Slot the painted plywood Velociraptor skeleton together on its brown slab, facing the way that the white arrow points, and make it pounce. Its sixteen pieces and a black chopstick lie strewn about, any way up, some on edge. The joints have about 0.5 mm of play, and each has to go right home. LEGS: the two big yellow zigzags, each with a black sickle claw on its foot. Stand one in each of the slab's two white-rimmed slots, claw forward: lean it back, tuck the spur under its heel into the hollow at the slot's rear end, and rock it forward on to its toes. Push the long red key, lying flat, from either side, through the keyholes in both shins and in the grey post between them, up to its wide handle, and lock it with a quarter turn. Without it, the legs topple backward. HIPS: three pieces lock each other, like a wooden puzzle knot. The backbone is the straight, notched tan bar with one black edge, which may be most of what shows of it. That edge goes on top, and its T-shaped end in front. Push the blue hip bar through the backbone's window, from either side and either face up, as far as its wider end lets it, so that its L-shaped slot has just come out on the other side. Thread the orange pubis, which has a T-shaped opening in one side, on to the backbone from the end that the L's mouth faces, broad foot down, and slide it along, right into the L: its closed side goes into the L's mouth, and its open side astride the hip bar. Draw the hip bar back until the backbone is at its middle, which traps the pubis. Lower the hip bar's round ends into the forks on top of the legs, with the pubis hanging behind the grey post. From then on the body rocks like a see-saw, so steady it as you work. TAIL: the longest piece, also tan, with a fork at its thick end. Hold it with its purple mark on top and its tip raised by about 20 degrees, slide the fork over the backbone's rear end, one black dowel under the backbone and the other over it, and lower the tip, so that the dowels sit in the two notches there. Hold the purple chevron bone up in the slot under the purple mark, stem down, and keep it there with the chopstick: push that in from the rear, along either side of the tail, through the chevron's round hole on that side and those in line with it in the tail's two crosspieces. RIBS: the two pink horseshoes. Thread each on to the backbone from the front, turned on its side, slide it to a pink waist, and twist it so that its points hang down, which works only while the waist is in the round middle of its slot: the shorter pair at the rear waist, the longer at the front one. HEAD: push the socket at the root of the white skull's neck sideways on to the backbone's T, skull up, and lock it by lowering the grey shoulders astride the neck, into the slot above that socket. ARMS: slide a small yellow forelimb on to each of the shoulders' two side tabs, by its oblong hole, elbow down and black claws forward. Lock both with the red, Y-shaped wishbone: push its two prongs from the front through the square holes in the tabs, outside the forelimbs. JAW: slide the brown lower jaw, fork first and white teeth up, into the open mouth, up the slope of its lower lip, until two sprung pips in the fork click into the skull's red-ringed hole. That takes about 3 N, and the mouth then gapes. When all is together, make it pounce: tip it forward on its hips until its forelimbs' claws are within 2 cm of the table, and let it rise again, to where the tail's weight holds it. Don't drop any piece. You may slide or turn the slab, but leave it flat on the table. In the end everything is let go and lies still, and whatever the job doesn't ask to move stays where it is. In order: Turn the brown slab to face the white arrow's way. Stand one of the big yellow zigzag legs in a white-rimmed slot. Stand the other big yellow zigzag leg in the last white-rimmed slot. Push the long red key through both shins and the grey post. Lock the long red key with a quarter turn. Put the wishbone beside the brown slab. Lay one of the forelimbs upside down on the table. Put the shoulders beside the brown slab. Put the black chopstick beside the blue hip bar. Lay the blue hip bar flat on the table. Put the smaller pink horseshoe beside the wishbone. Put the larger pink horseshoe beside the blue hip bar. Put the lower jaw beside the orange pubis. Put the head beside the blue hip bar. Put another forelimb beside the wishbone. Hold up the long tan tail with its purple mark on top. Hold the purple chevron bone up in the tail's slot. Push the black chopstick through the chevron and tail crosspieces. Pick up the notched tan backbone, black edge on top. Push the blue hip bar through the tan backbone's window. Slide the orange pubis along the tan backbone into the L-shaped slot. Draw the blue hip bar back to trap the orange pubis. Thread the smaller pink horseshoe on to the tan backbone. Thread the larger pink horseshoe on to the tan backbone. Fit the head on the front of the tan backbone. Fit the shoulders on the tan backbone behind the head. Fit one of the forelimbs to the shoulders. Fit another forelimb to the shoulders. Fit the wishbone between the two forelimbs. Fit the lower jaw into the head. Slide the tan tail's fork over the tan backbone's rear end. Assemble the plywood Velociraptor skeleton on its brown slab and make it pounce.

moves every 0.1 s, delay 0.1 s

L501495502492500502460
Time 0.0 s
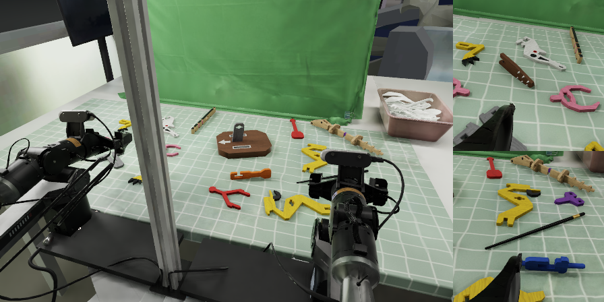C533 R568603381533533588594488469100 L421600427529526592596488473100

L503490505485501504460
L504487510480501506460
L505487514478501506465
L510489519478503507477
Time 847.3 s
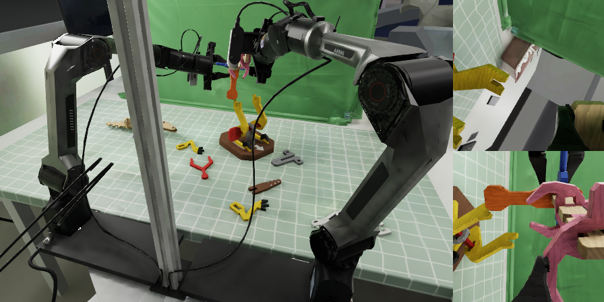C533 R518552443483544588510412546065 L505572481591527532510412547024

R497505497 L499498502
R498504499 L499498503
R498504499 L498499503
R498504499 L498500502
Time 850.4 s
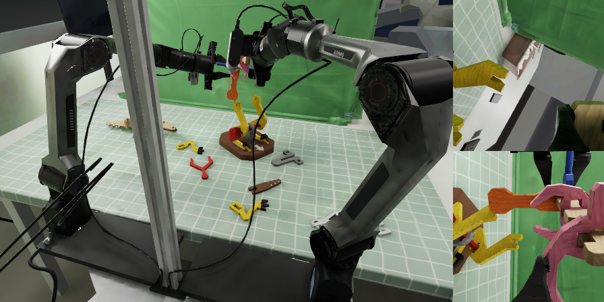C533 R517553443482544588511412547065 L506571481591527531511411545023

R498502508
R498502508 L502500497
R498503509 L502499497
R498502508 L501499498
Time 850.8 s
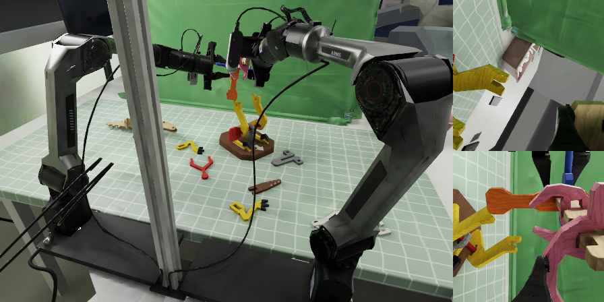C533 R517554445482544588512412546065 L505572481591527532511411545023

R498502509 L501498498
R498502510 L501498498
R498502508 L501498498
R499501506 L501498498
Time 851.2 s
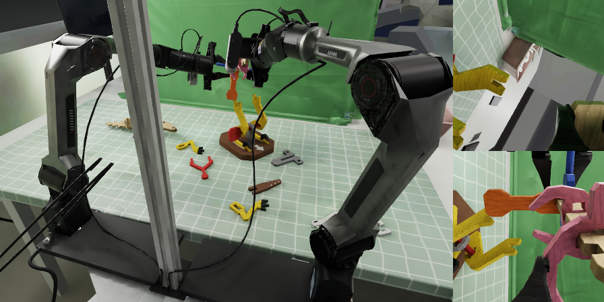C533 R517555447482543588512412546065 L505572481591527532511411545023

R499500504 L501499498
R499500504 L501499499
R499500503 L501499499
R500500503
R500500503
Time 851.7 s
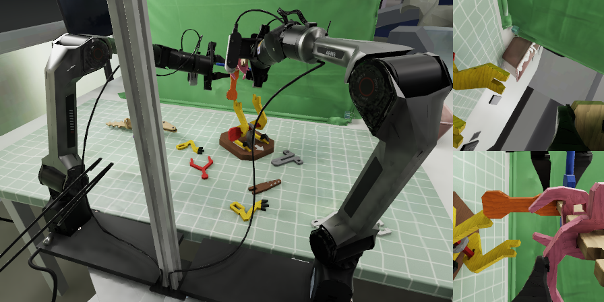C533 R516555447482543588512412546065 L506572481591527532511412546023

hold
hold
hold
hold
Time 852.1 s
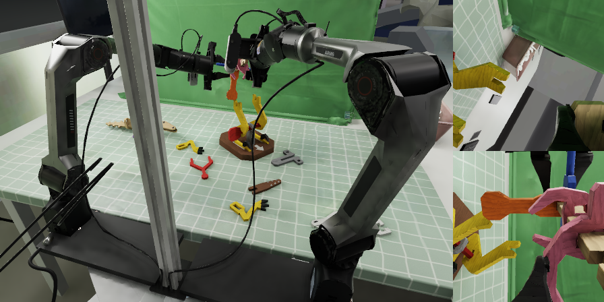C533 R516555448482543588512412545065 L506572481591527532511412546023

R501497502
R501495505
R500495506
R500495505
R501496503 L500502499
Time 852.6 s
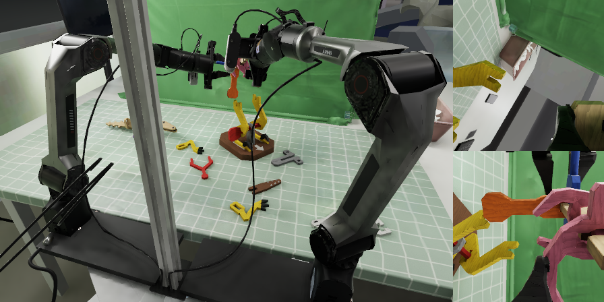C533 R516555449482543588511412546065 L506571481591526532509412548023

R501497501 L500502499
R501497501 L500502498
R501497501 L500502498
R501497501 L501502498
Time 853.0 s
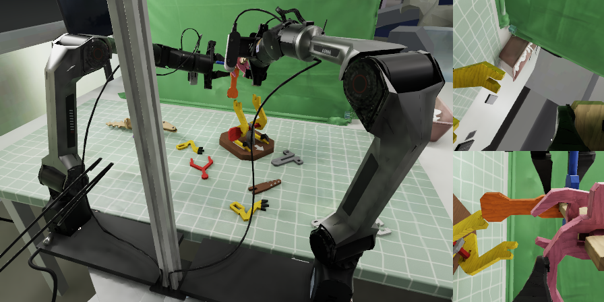C533 R516555450482543588511412546065 L506571481591526532509412547023

R501496500 L501502498
R501497500 L500502498
R500497500
R500496499 L499502501
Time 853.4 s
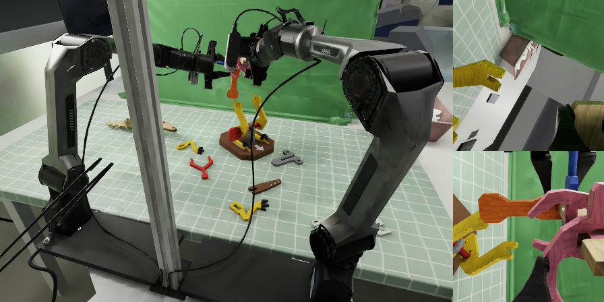C533 R516555450482544588512412546065 L506571481591526532510412546023

R500497499 L499503501
R500497499 L499503501
R500497500 L499503501
R500497500 L499502501
R500497499 L499502501
R500498499 L498502501
R500498500 L499502501
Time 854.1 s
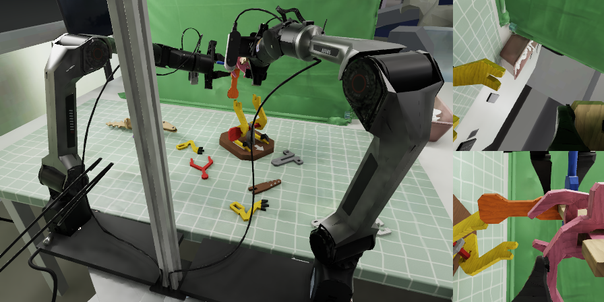C533 R516555450482544588512412546065 L506571480591526532509412546023

L499502501
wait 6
R499497498502500499490
R498495496
R499494495
R499493494
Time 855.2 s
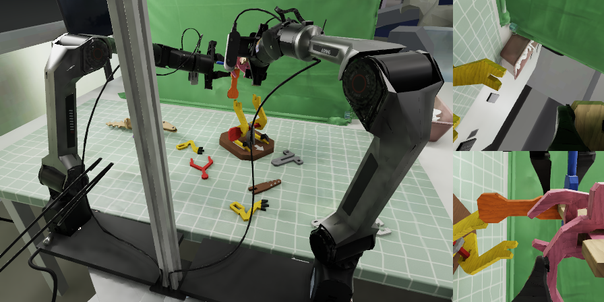C533 R516555450483544588511412546065 L506571480591526531509412546023

R499494494
R499494495
R499495497
R499495497
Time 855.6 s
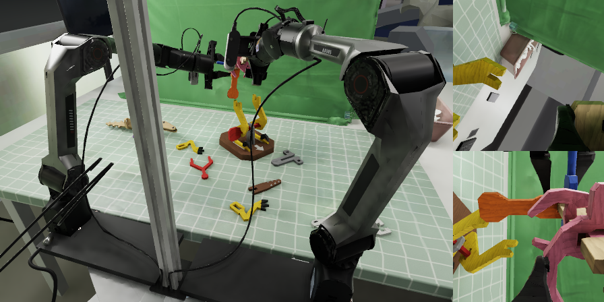C533 R516555449483544588511412546065 L506571480591526531510412546023

R499495497
R499495497
R499496498
R498499499
R498500500
hold
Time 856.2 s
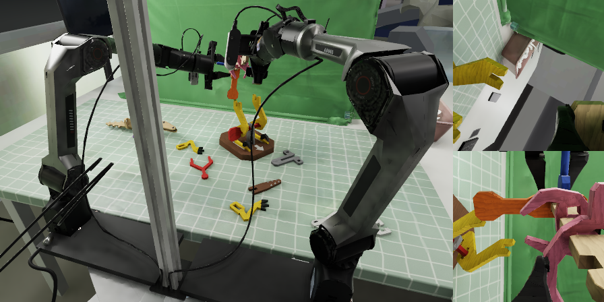C533 R516553449483543589511411545065 L506571480591526531510412545024

hold
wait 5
R501503500500501503490
R503506500499503506490
R502506500499503505490
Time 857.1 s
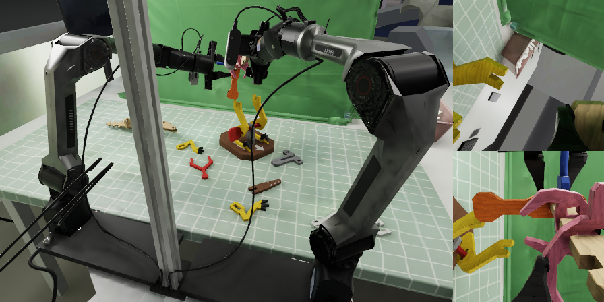C533 R516553449483542589513411544065 L506571480591526531510412546024

R502506499498502504490
R502507499498502503490
R502508498498502502490
R503509498498502502490
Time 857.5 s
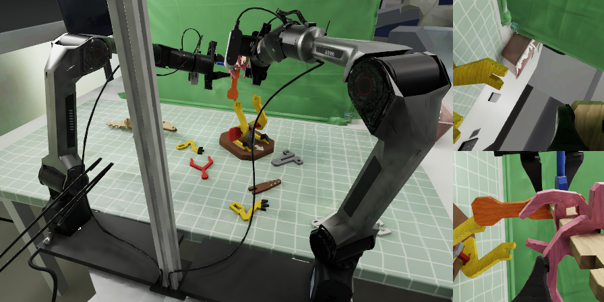C533 R517554449482541590518412544065 L506571480591527531510412546024

R502509498
R501510497497501501490
R501510497497502502490
R502510497496502503490
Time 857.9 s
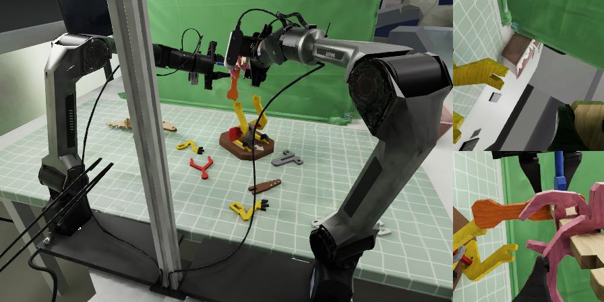C533 R517554448482540590521412543065 L506571480591527531511411545024

R502509498497502502490
R502509498497502500490
R502509498497501500490
R503509499497501500490
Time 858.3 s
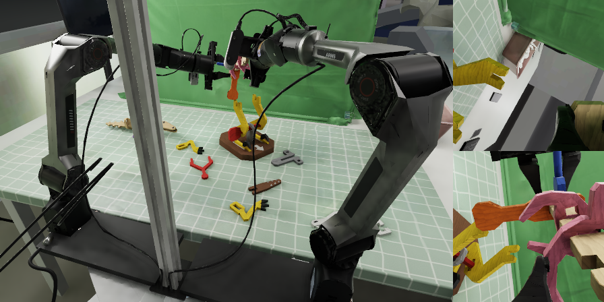C533 R517555448482539590524413543065 L506571480591527531511411545024

R502509499497501500490
R501508499497501499490
R501507499497501499490
R502507499497501500490
R502507499
R502506499
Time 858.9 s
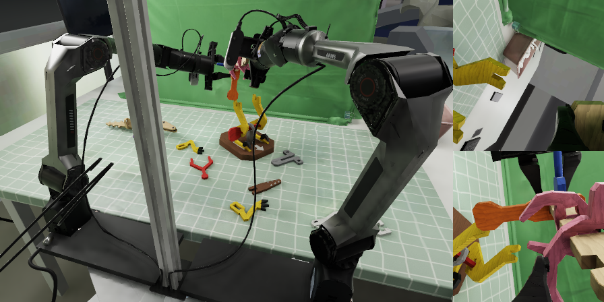C533 R517555448482540590524413543065 L506571480591527530511411545024

R501505499 L499498501
R501505499 L499498501
R501504500 L499498501
R501504500 L499497501
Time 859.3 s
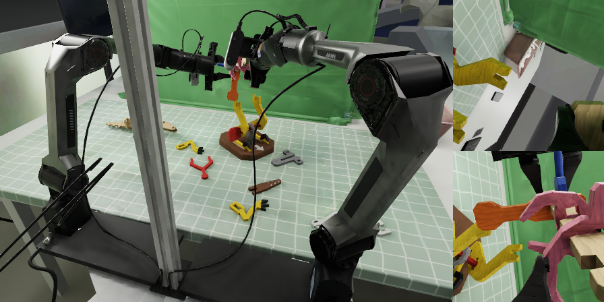C533 R517555448482540590524414544065 L507572480591527530512411545024

R501503500 L499497501
R500502500 L499498501
R500502500 L499498501
L499498501
L499498501
L499498501
L500498501
L500498501
L499498501
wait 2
R501501502499500497490
R502500504499501495490
R502502503499501496490
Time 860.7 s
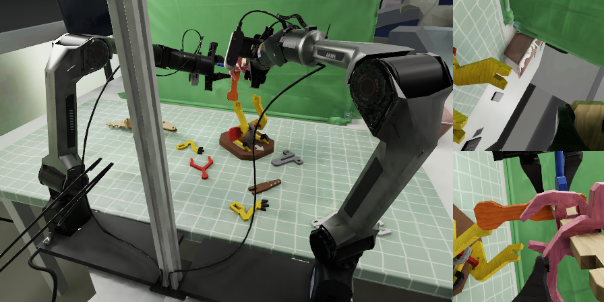C533 R517555448482541589524414544065 L507572479591527530512412545024

R501505501
R501506500
R500506500499501500490
R500504500500501502490
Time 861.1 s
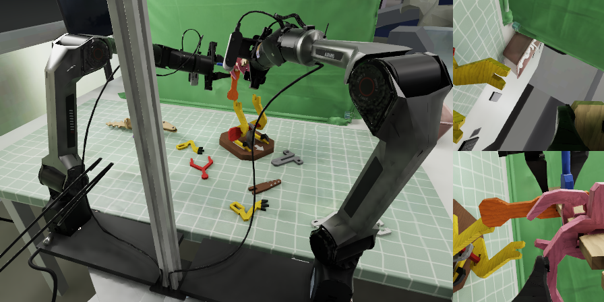C533 R517556448484542589523414545065 L506572480591527530511412546024

R500504500499502503490
R500504500
R501503500
R501502501
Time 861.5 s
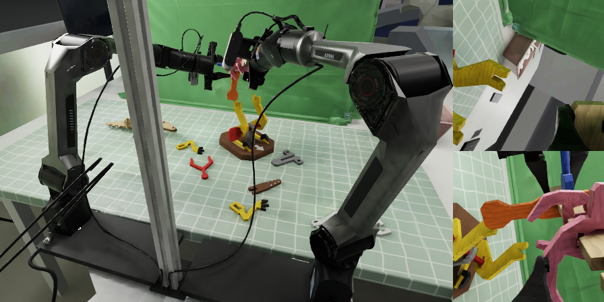C533 R517557447484543589527415545065 L506572480591527531511412545024

R500502501
R500502501
R500502501
R500502500
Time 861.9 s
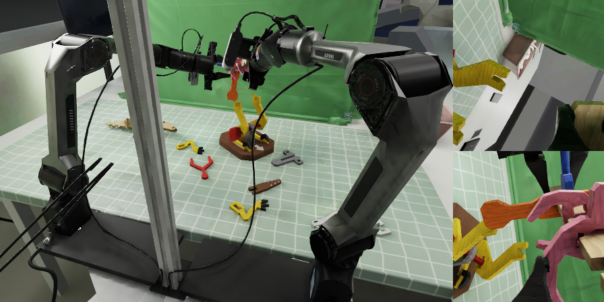C533 R517557447484543589527415545065 L506572480591527531511412545024

R500502500
R500502500
R500502500
hold
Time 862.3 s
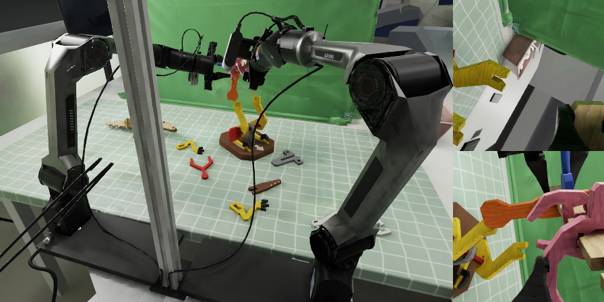C533 R517557447484542589527415545065 L506572480591527531511412545024

R501501502500501504490
R501501503500502508490
R500502502499503511490
R499503500498504513490
R499502500497505513490
R499502499497505512490
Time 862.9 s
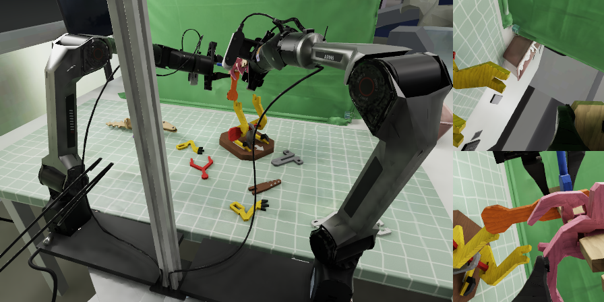C533 R517558448483542589535418545065 L506572480591527531511411545024

R499502499498505511490
R499502499498505510490
R498501499498505510490
R498500499498505511490 L501499498
